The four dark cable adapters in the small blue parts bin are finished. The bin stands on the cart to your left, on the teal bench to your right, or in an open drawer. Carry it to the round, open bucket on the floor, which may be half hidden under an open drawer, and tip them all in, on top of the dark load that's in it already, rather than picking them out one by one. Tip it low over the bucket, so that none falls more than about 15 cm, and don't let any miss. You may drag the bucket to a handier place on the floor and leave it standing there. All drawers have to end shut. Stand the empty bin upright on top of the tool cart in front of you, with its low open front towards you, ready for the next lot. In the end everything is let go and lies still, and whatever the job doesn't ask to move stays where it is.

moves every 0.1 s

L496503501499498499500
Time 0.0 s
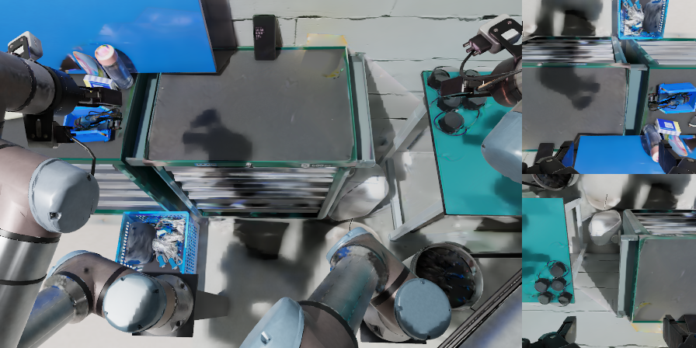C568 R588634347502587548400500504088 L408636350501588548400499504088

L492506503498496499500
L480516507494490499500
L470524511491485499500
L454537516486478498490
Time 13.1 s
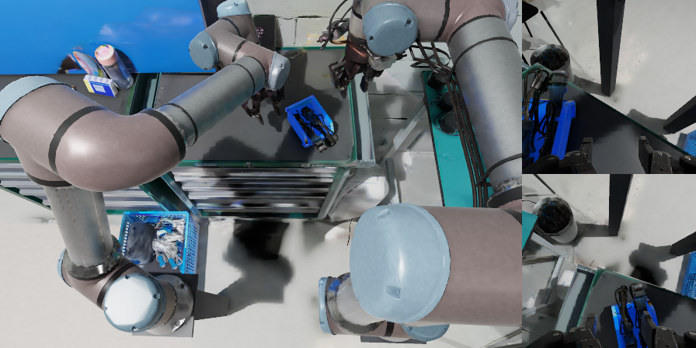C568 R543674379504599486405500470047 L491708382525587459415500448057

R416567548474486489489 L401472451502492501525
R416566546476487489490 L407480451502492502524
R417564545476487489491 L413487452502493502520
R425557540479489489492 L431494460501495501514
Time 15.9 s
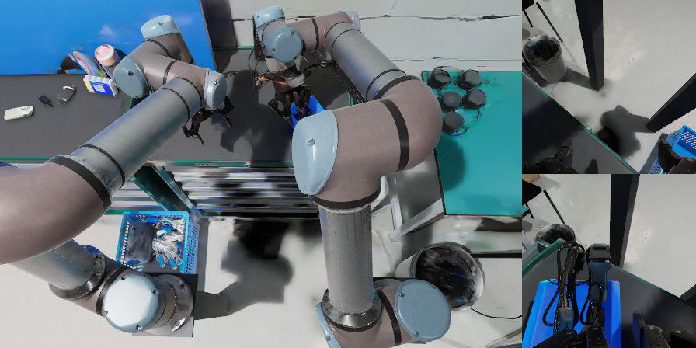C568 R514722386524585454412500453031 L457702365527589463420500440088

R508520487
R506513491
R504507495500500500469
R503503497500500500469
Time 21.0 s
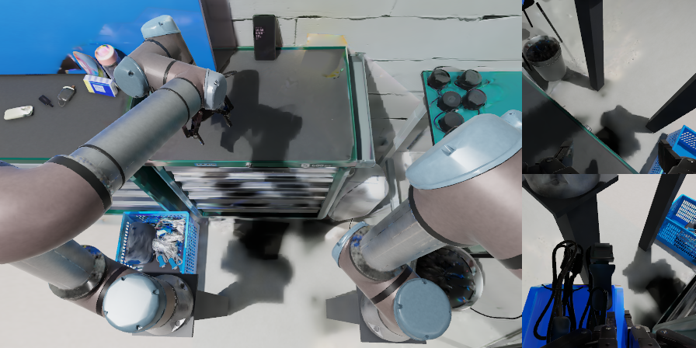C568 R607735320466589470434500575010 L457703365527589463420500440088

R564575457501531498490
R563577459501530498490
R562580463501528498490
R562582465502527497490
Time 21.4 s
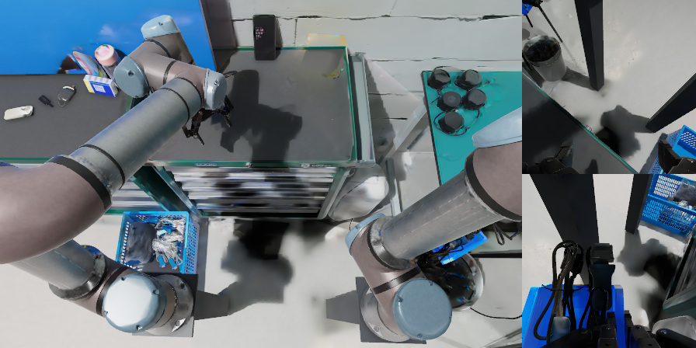C568 R623753310462590480455500589010 L457703365527589463420500440088

R561584468502525497490
R561585471502524497490
R561586474501522497490
R562587477501520496490
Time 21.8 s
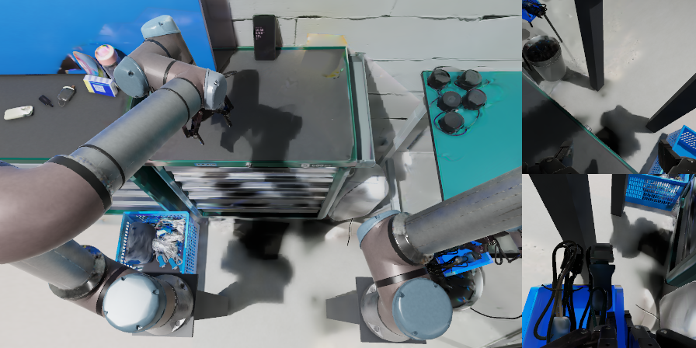C568 R638773302461592490474500597010 L457703365527589463420500440088

R562588480501518496490
R562588483501517496490
R563589486501515496490
R563589488500513496490
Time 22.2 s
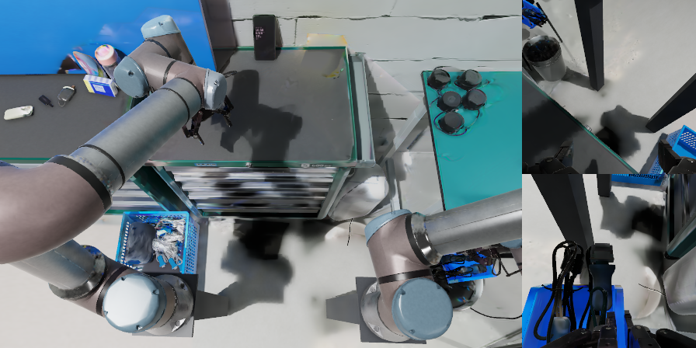C568 R653794298464593496488500599010 L457703365527589463420500440088

R563589490500512496490
R563589492500511495490
R564589494500509495490
R564589496500508495490
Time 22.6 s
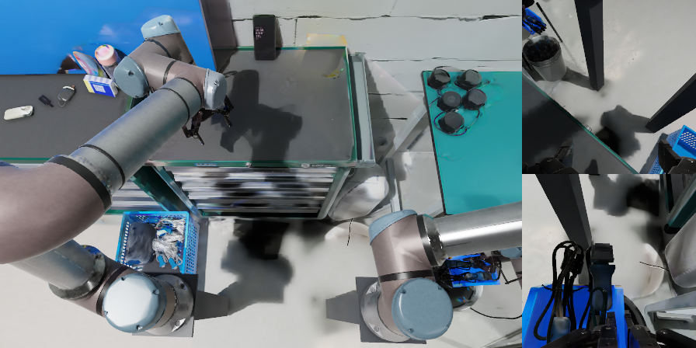C568 R669814295468595499497500600010 L457703365527589463420500440088

R565588499500506495490
R565588500500505495490
R563583502500504495490
R560579503500503496490
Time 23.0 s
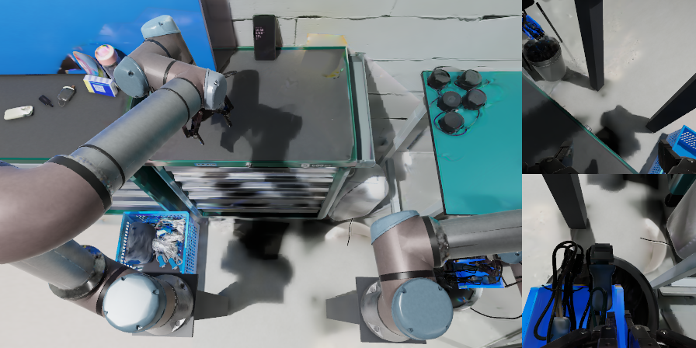C568 R686835295472596500502501600010 L457703365527589463420500440088

R552569503500502496490
R544560503500502497490
R532546502
R523534502
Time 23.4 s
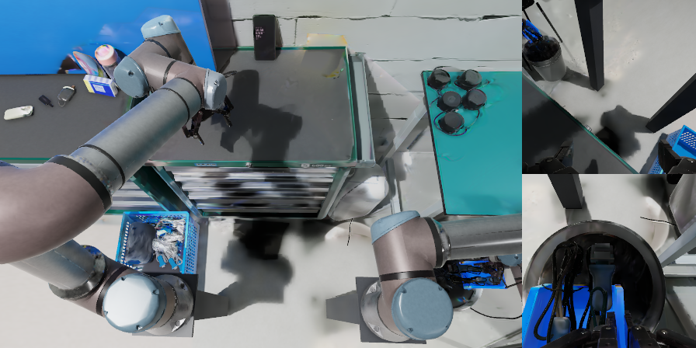C568 R698849295475597500504500600010 L457703365527589463420500440088

R513523501
R506514500
R501509500
R499505500
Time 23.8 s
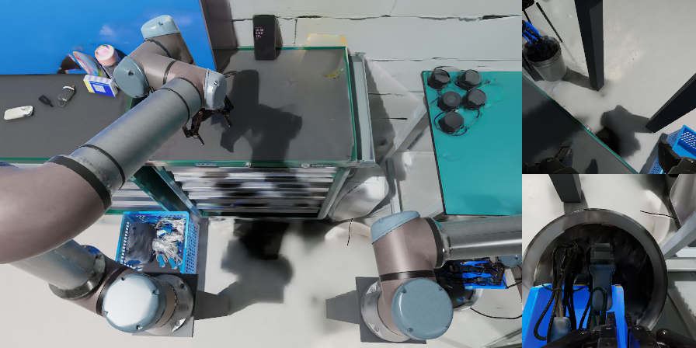C568 R701853295476597501504500600010 L457703365527589463420500440088

R498504500
R497503500
R497502500
R497501500
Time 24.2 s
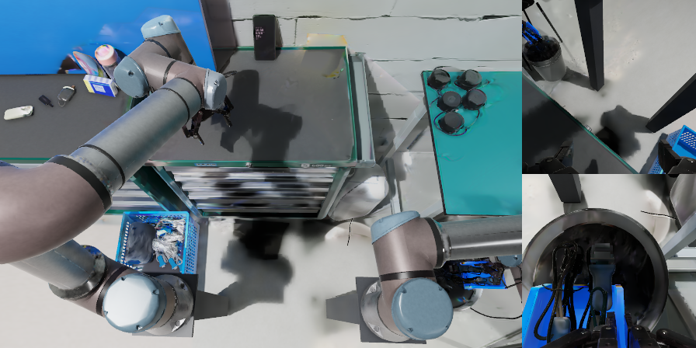C568 R700854295475597501504500600010 L457703365527589463420500440088

hold
hold
hold
R498502500500501497490
R497504500500503495490
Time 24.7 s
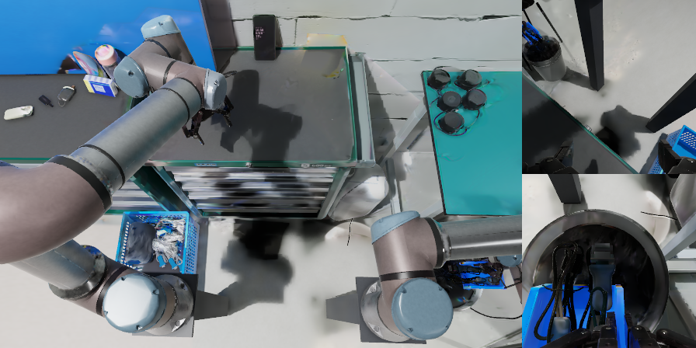C568 R700854295476597501504501600010 L457703365527589463420500440088

R492509501500505488490
R486513502500507482490
R480514502499506473490
R474512503498504467490
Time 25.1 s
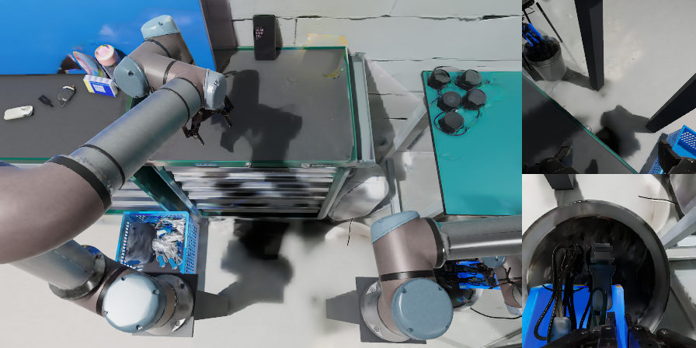C568 R697857296489599501509500600010 L457703365527589463420500440088

R470507503498500462490
R467502503498496459490
R467498503499494457490
R466495503499492456490
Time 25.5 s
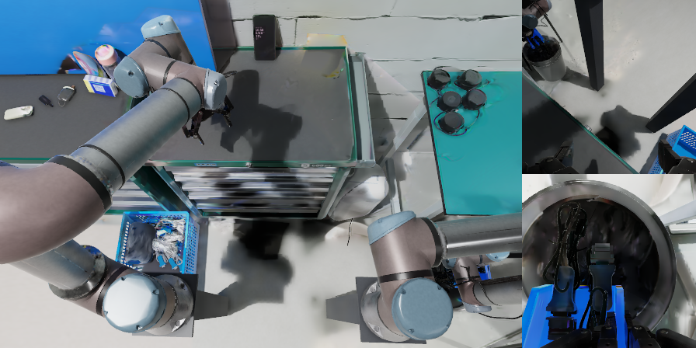C568 R691859296517598498508500600010 L457703365527589463420500440088

R468494502500492455490
R468494501500492455490
R469494500501493455490
R471494499501494455490
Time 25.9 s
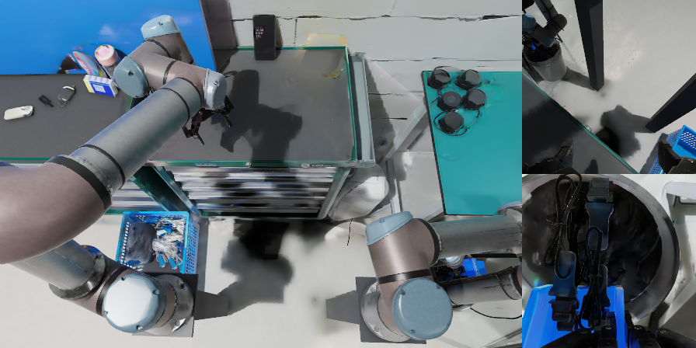C568 R683859297556583500501500600010 L457703365527589463420500440088

R473494498502494455490
R474494498502494455490
R479490497503495455490
R482487497503495455490
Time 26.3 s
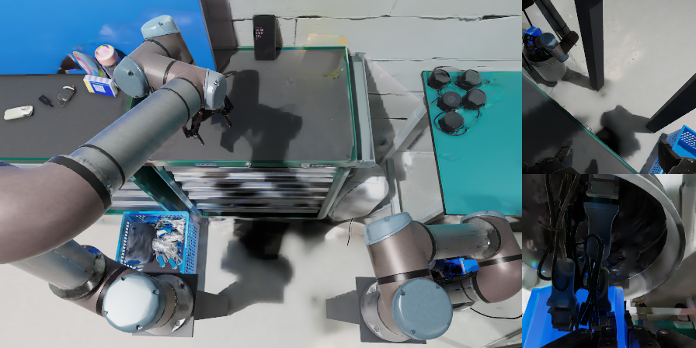C568 R677857297582557504496500600010 L457703365527589463420500440088

R491479496504495458490
R498473496504495460490
R508467496503496467490
R515463497503497472490
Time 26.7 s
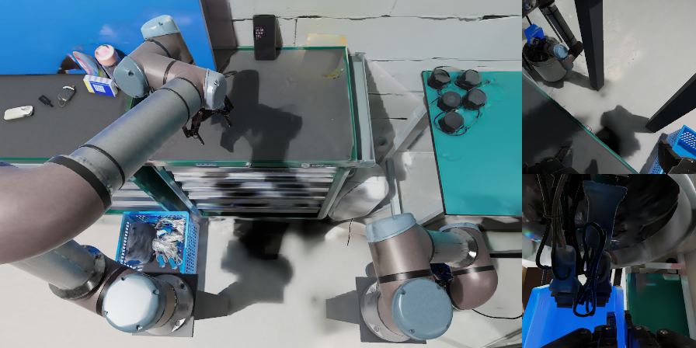C568 R676852296596527508492499600010 L457703365527589463420500440088

R521460497502498479490
R524459498501498485490
R525461498501499490490
R526462499500499494490
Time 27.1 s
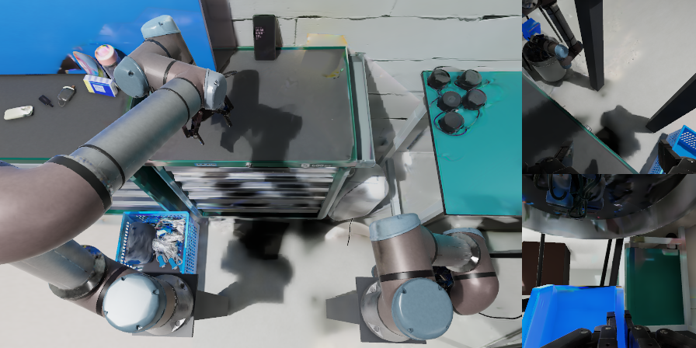C568 R681843296599513510490500599010 L457703365527589463420500440088

R522469499500500497490
R518476500
R512483500
R508489500
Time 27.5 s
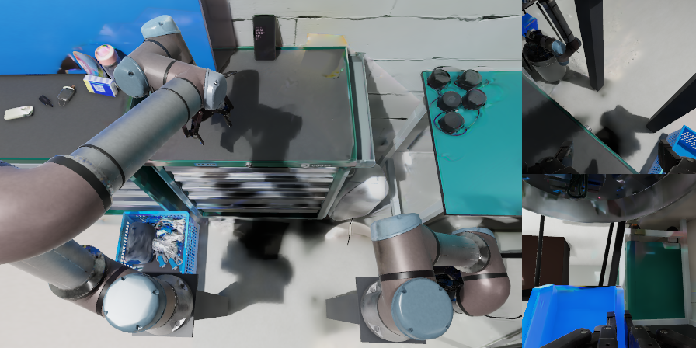C568 R685837296599512510490500599010 L457703365527589463420500440088

R505493500
R504496500
R503497500
R502498500
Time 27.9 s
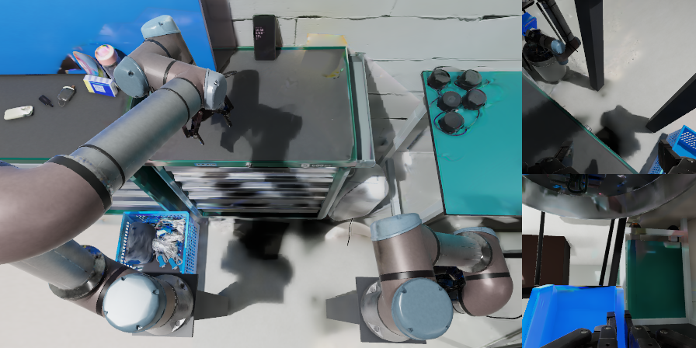C568 R686836296599511510490500600010 L457703365527589463420500440088

hold
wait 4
R501496499500498502490
R502492499499496504490
R505478497498491511490
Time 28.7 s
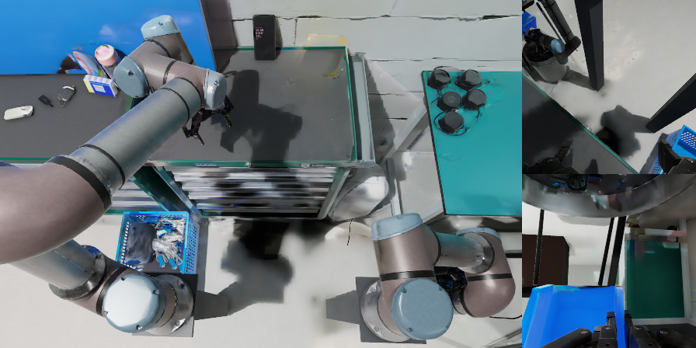C568 R687835296599513511489500599010 L457703365527589463420500440088

R507466495496486517490
R507450494494480524490
R506437493492475530490
R501424495489472533490
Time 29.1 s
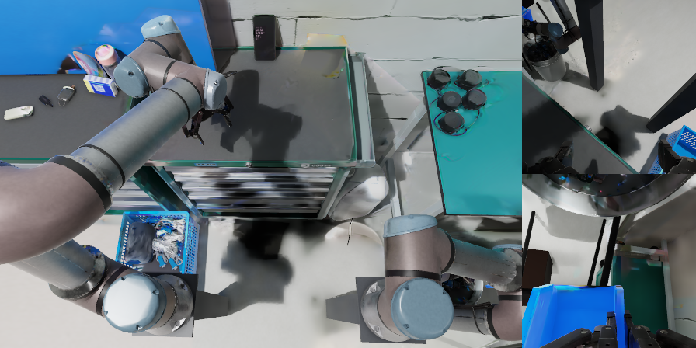C568 R689825294592531524474502597010 L457703365527589463420500440088

R495414496488471534490
R485405501486470533490
R476400505484470532490
R464398511483471530490
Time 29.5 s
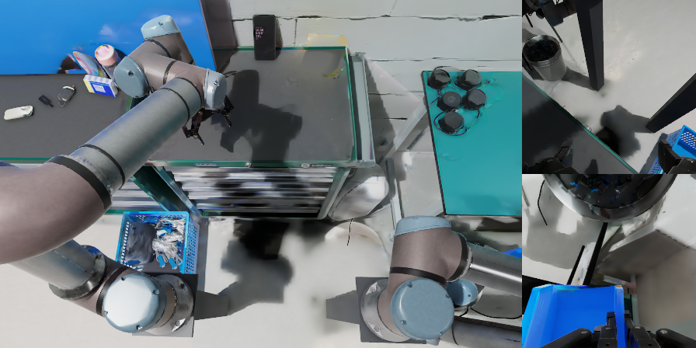C568 R689807293574556538454502589010 L457703365527589463420500440088

R455397516482472528490
R445399521481474525490
R437401525481475523490
R430405529481477520490
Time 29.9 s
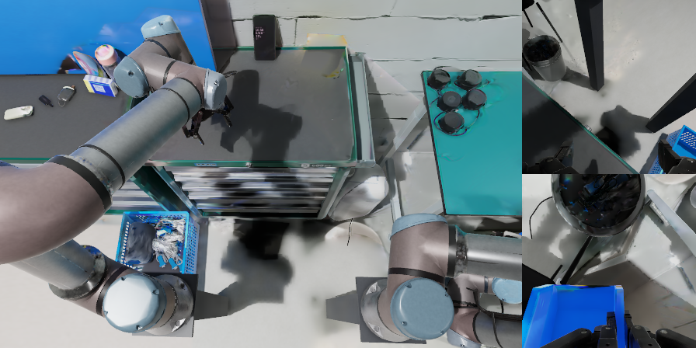C568 R678779298547578542433501574010 L457702365527589463420500440088

R426409531481478518490
R421414533482480515490
R419418535483482513490
R416422536484484512490
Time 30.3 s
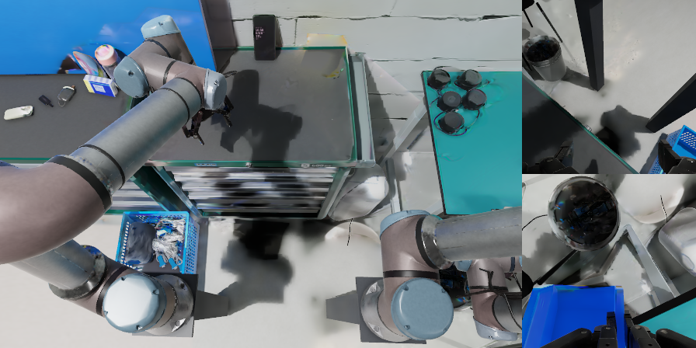C568 R664760306530588537422500563010 L457702365527589463420500440088

R414425537484485511490
R412429539485486510490
R410432540485487509490
R409435541486488507490
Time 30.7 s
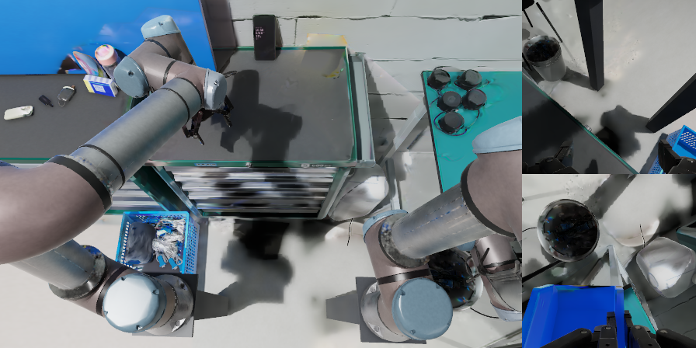C568 R641741318516595527414500551010 L457702365527589463420500440088

R408437542486488506490
R407441543487489506490
R406444544487489506490
R404448546487490505490
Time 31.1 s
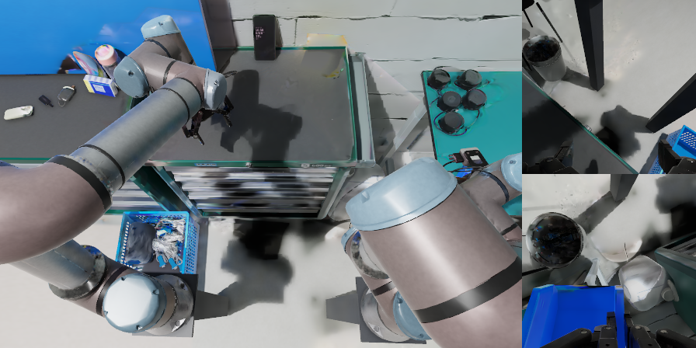C568 R623728328509598519410500544010 L457702365527589463420500440088

R403451547487490505490
R402455548486490504490
R401459548486491504490
R400464549486491504490
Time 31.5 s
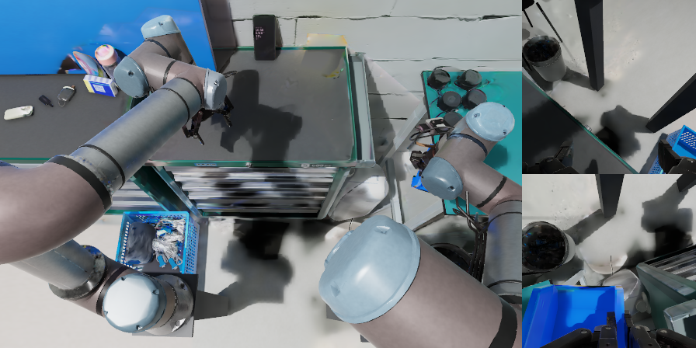C568 R597715342503600507406500535010 L457702365527589463420500440088

R399469550485491504490
R398475551485491504490
R397479552484491504490
R396486552483491504490
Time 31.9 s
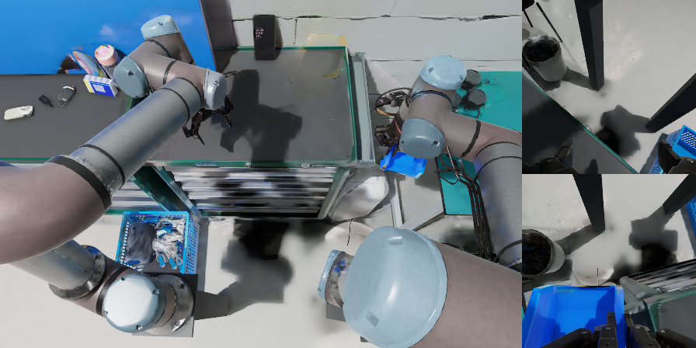C568 R574709355499600495404500528010 L457702365527589463420500440088

R396491553482490504490
R396498553481490503490
R396504553480490503490
R396512553478489503490
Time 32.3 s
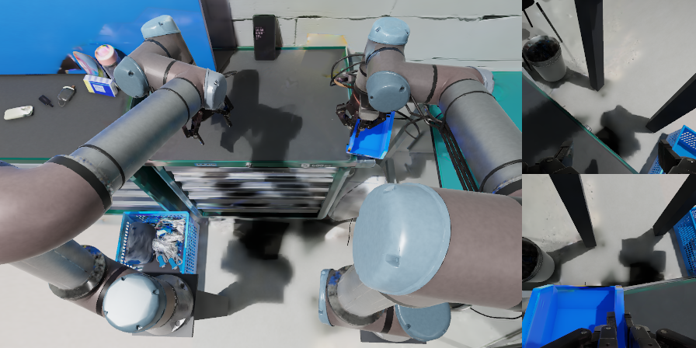C568 R553707367496598482402500520010 L457702365527589463420500440088

R397519552477489503490
R402528551476489502490
R406535549475489502490
R421541542478490501490
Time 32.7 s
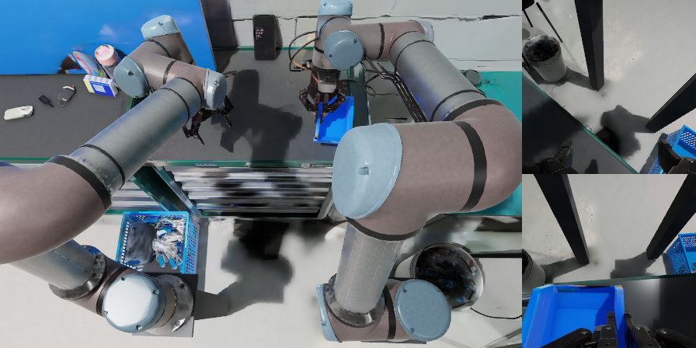C568 R527712383496592461401500510010 L457702365527589463420500440088

R434544536481492501490
R454541526486494500490
R470538518491496500490
R483529510495498500490
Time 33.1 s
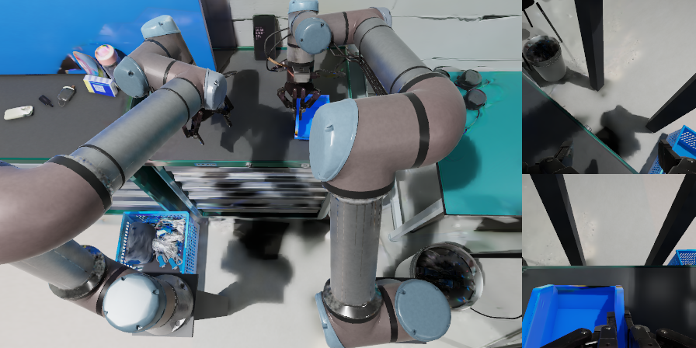C568 R515721390498587450400500505010 L457702365527589463420500440088

R491521505
R496513502
R498508501
R499505501
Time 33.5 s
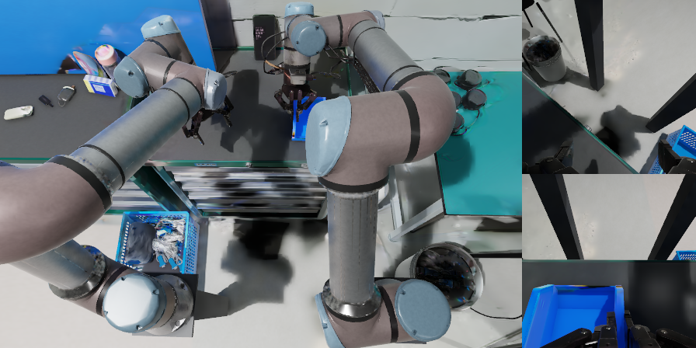C568 R513725391498586449400500504010 L457702365527589463420500440088

R499503501
R500503500
hold
hold
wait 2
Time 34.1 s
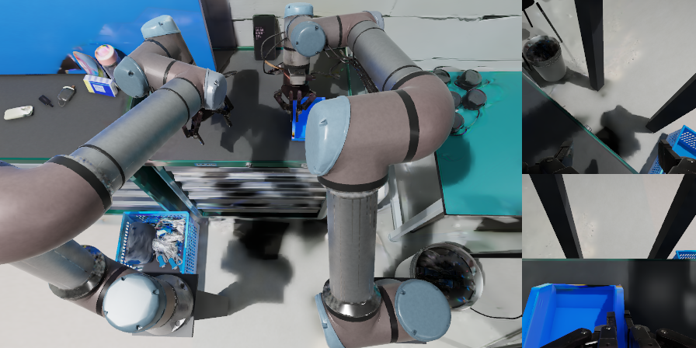C568 R513726392498586449400500504010 L457702365527589463420500440088

R501500500499500500524
R501500499499500500524
R501500499499500500526
R501500499500500500526
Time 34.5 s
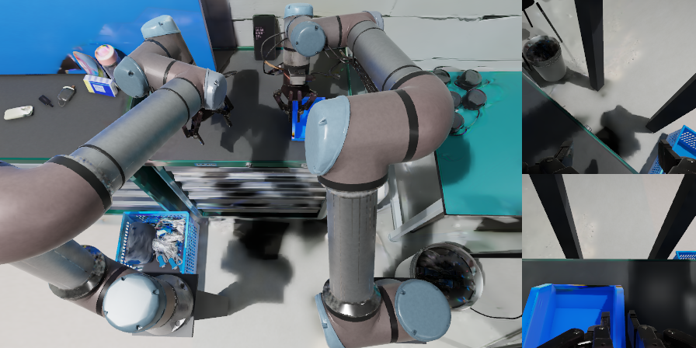C568 R513726392498585448400500504021 L457702365527589463420500440088

R501495500500500500518
R501491500501500500505
R501479499502500500513
R500467498504500500513
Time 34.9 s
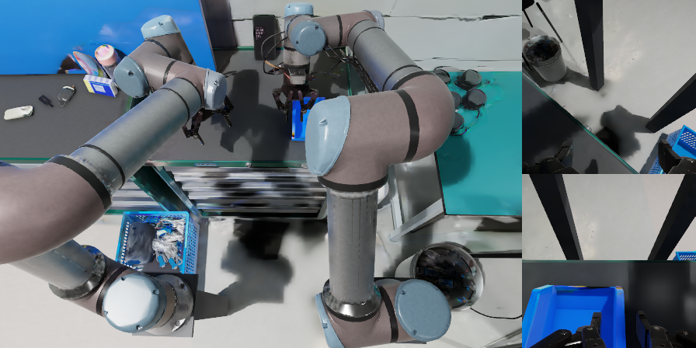C568 R513725391498586448400500504039 L457702365527589463420500440088

R500450494507500500529
R500437491509500499529
R500434487510500499535
R500434486510500499534
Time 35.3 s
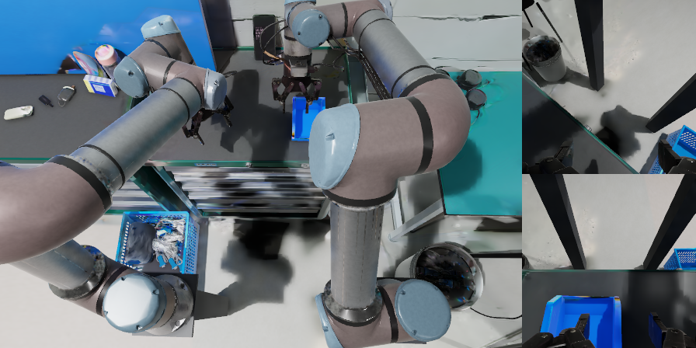C568 R513712390498589454400500504066 L457702365527589463420500440088

R500445487509500500525
R500457489507500500519
R500471492505500500506
R500482495503500500505
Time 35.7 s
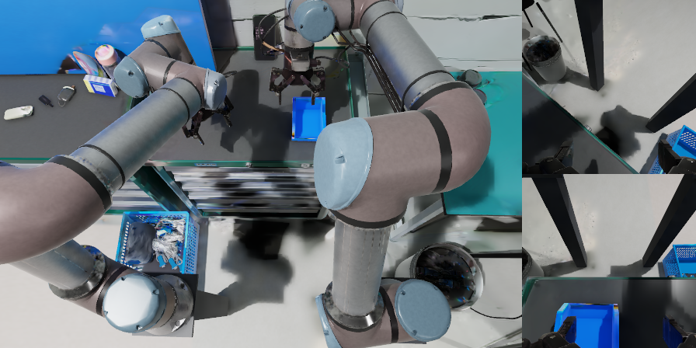C568 R513701388499591460400500504088 L457702365527589463420500440088

R500490497
R500495498
R500497498
R500498498
